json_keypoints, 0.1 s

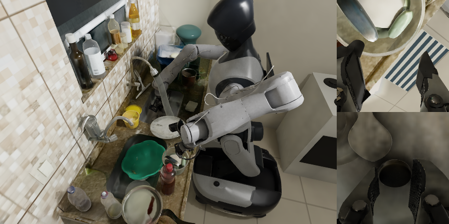R 472 -114 13, 0 0 -100, 92 -39 0, 29. L 189 441 319, 18 -24 -96, -80 -60 0, 45. Camera 136 983 1129, 17 -69 -71, -97 -25 1
{"right": {"points": [471.8, -114.4, 132.6, 449.2, -104.8, 12.6, 494.1, -123.8, 12.6]}, "left": {"points": [167.7, 469.6, 433.4, 162.7, 422.0, 318.7, 214.7, 460.6, 318.7]}}

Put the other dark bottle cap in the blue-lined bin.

{"right": {"points": [472.7, -115.4, 133.8, 463.5, -111.2, 13.8, 481.9, -119.0, 13.8]}, "left": {"points": [167.6, 469.5, 433.3, 162.3, 421.7, 318.7, 214.8, 460.7, 318.6]}}
